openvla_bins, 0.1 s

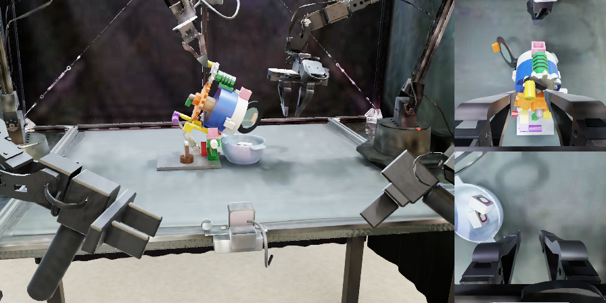R 167 -110 1133, -12 96 27, 98 6 20, 23. L -57 -222 1090, 49 82 30, 10 29 -95, 34. Camera 369, 0 -95 -30

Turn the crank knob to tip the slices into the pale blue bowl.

128 128 128 128 128 128 100 122 121 125 128 128 128 144
